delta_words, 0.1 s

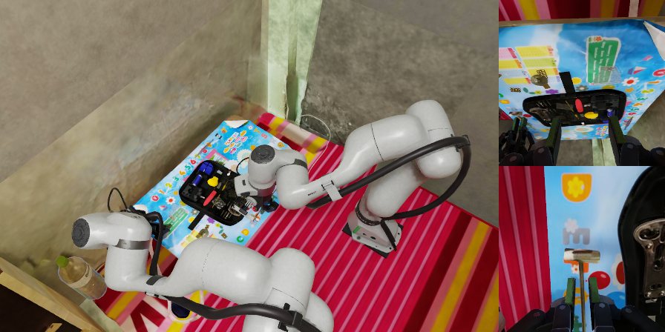R 36 1212 612, 0 100 -1, -83 1 56, 18. L -286 1097 504, 34 83 45, -80 0 60, 53. Camera 1231, 0 84 55, 100 0 0

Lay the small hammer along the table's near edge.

R right 1 up 43 away 2 tipaway 0 close 1 L right 0 tipaway 0 close 1
